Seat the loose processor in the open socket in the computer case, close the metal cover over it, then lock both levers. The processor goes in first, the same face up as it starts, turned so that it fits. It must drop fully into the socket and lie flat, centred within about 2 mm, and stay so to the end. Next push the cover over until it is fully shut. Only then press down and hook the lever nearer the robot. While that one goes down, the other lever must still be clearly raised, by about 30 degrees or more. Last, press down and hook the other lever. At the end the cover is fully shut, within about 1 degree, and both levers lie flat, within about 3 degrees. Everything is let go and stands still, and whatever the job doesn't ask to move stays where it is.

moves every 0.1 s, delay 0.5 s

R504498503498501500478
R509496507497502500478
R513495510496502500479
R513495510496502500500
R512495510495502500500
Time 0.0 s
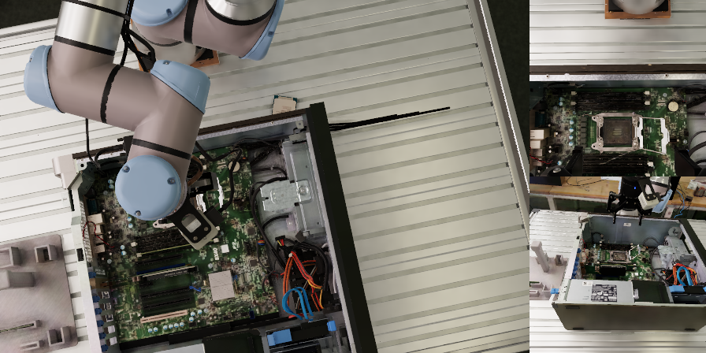C581 R463785286497600509598501518088

R512494509495502499500
R512494509495502499500
R509496507497502500500
R509497507497502500500
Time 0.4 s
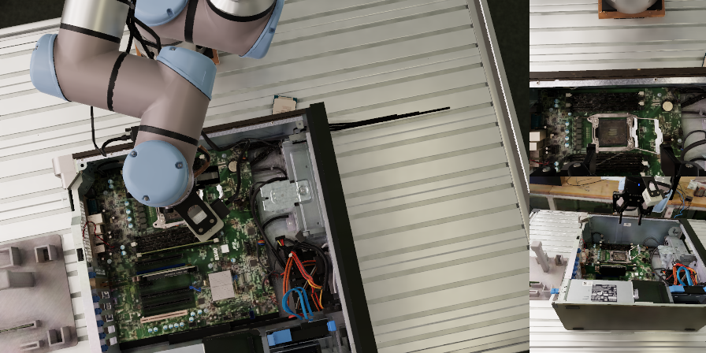C581 R466783289497600506599502516066

R510496508497502500500
R512495510495502500500
R513495510495502500500
R512495510495502500500
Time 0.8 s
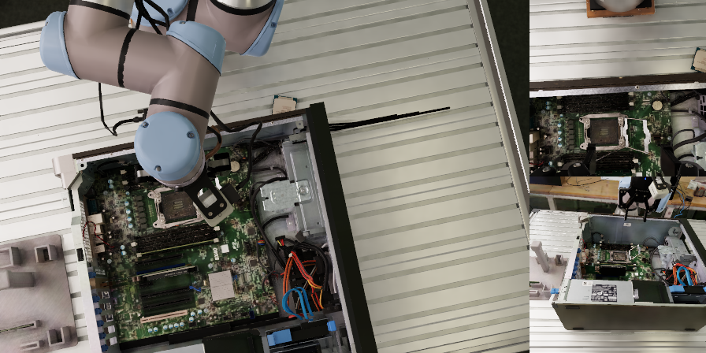C581 R470781292498600500599502514066

R512495510496502499500
R512495510496502500500
R509497507497502500500
R509497508497502500500
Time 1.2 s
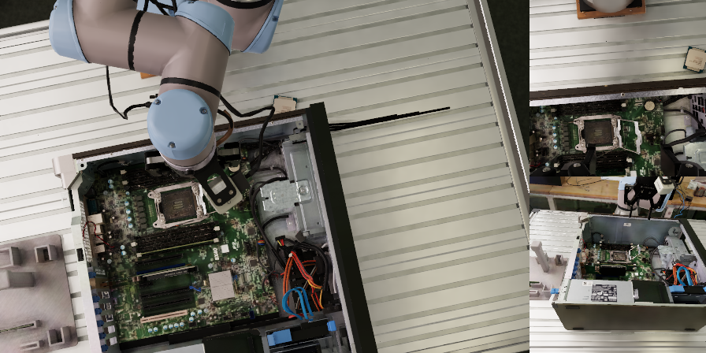C581 R474780295497600496599503511066

R509497509496502500500
R512497511496502499500
R512497511496502500500
R511497511496502500500
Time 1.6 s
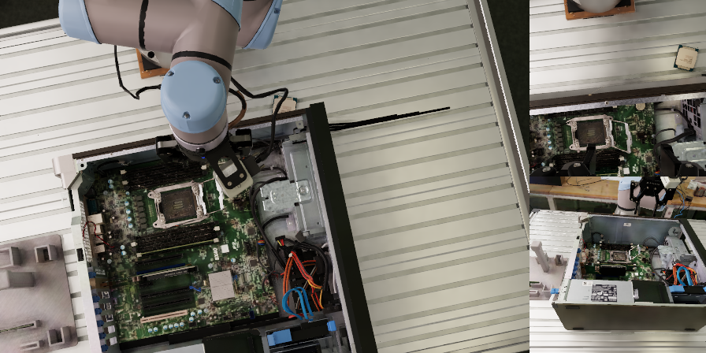C581 R478778298498600490600503508066

R512497512496502500500
R511497511495502500500
R508497508497501500500
R508498508497501500500
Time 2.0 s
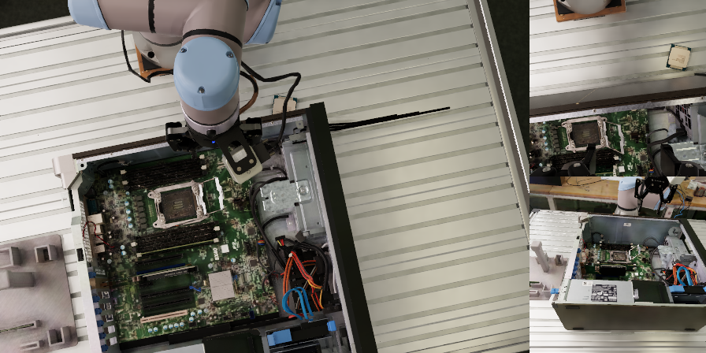C581 R482777302498599486600503505066

R508498509497502500500
R511498512495502500500
R510498512496502500500
R511498512496502499500
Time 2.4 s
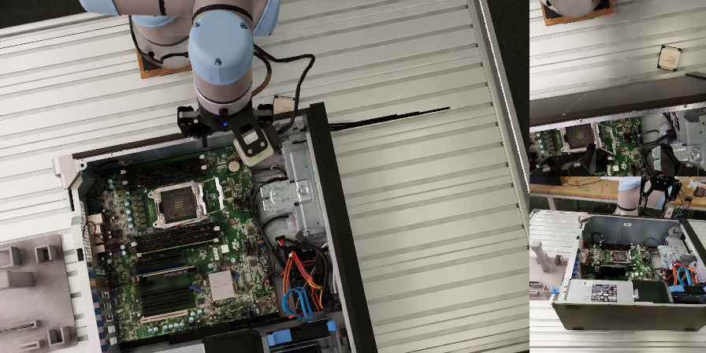C581 R486776306497598481600503503066

R510498512496502499500
R511498512496502500500
R508498509497501500500
R508499509497502500500
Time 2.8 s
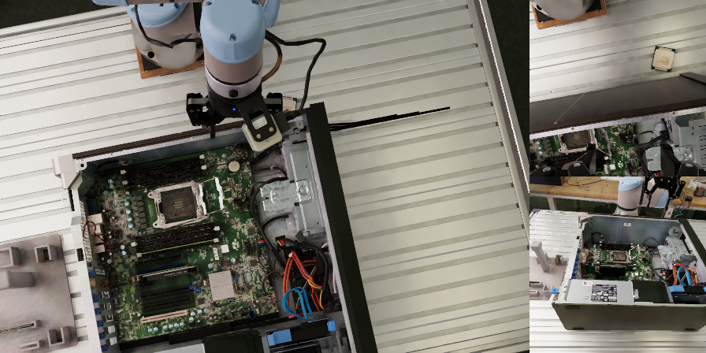C581 R489775309497597477600503500066

R507499510496502500500
R510499513496502500500
R510499512496501500500
R510500512496502500500
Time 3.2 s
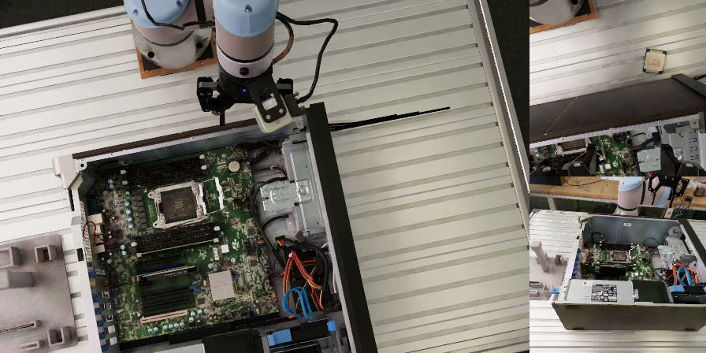C581 R493775314497596472600503498066

R510499512496502500500
R510499513496502500500
R508500509
R507502509497501500500
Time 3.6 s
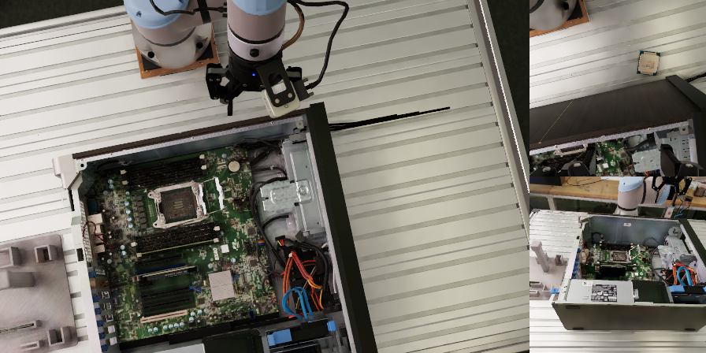C581 R496774318496595468600502496066

R508503510497502500500
R510503513496502500500
R510504512497502500500
R509504512497502499500
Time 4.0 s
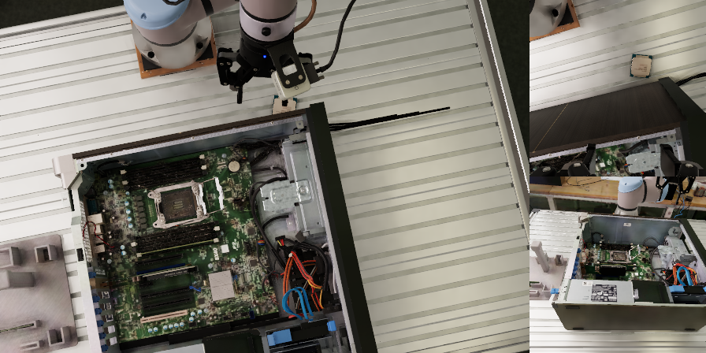C581 R500774322496593464600502493066

R509504512497502499500
R510503512496502500500
R507503508497501500500
R506507507
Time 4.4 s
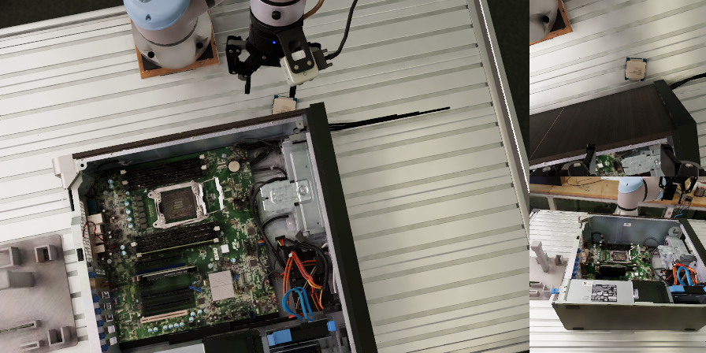C581 R502775325495592460600502491066

R504510506498501500500
R506513508
R506513508498501500500
R506513508498501500500
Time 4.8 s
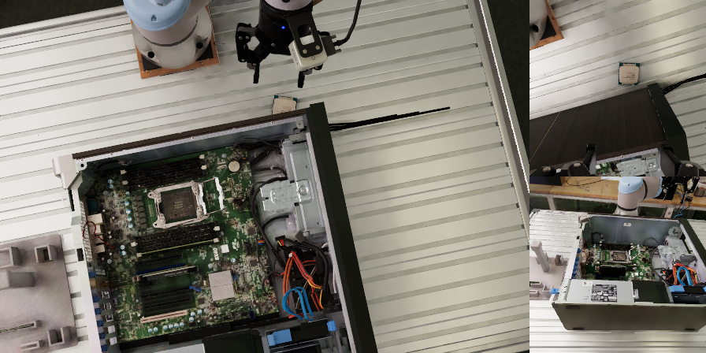C581 R506776330494590456599501489066

R506513508
R505513508498501500500
R503515505
R502516503
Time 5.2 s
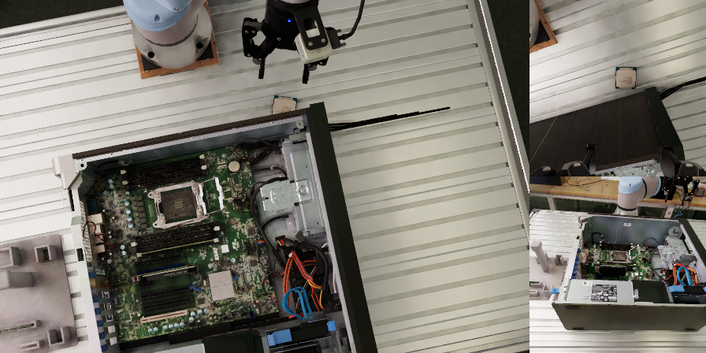C581 R508779333494589454599500487066

R500517501
R500516501
R500516501
R501516501
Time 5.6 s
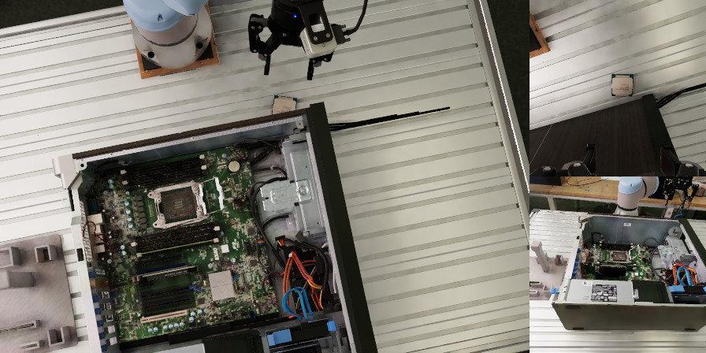C581 R510784336493588452599500486066

R501517501
R500512500
R500512500
R499513499
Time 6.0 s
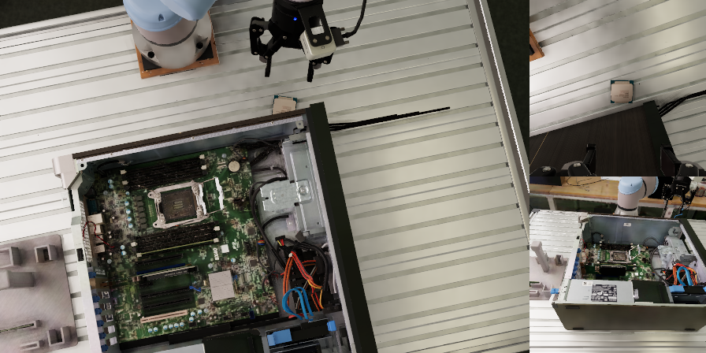C581 R510790336494587452599500486066

R499517500
R499517499
R500517500
R500517499
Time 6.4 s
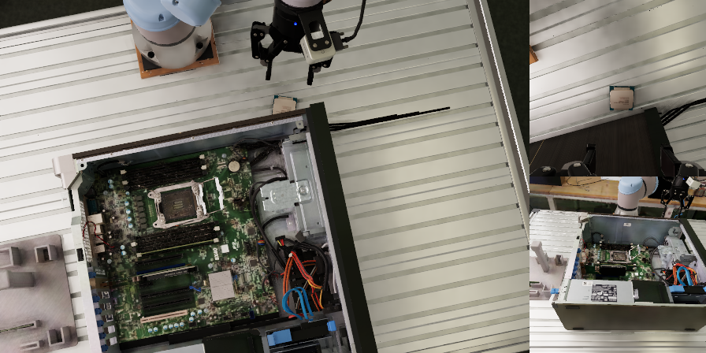C581 R511795336494587452599500486066

R500515500
R500512500
R500511500
R500511499
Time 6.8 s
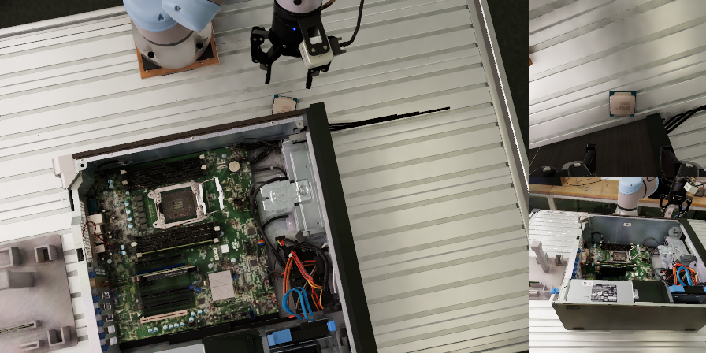C581 R510801336493587452599500486066

R499511499
R499510499
R499509499
R500508499
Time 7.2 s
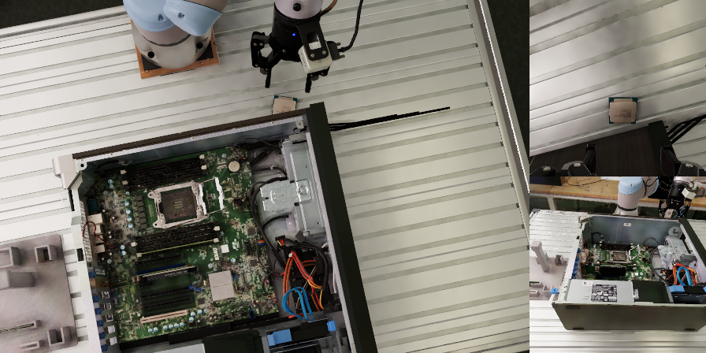C581 R510806336493587452599500486066

R500507499
R500507499
R499506499
R500505500
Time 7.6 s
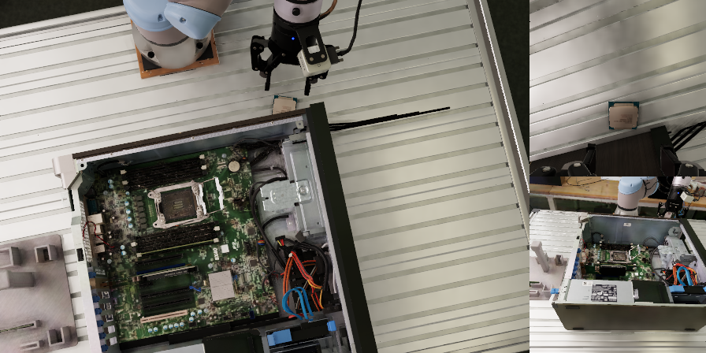C581 R510810336493587452599500486066

R500505500
R500505500
R499504500
R500503500
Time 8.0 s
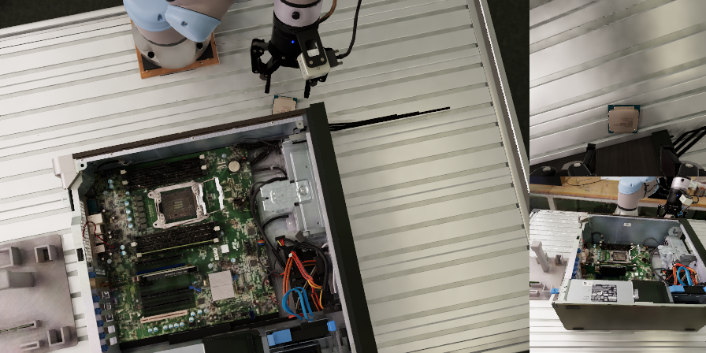C581 R510812335493587452599500486066

R500503500
R500503499
R499503499
R500503500
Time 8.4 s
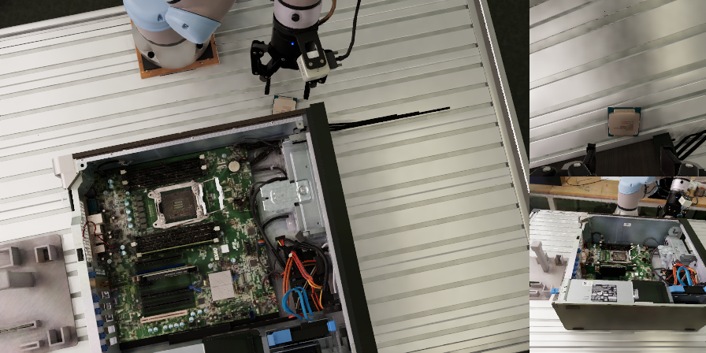C581 R510814335493587452599500486066

R500503500
R500503500
R499503500
R500503500
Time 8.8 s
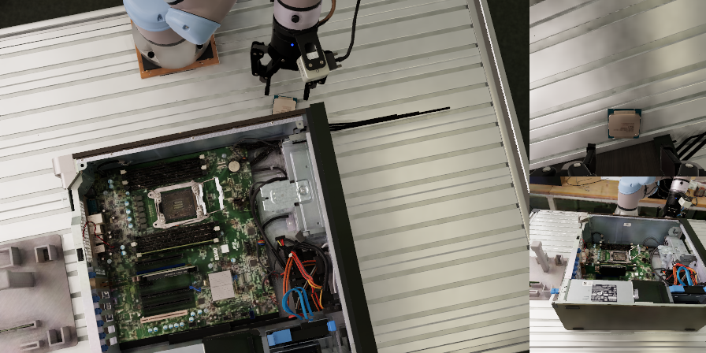C581 R510815335493587452599500486066

R500503500
R500503500
R500502500
hold
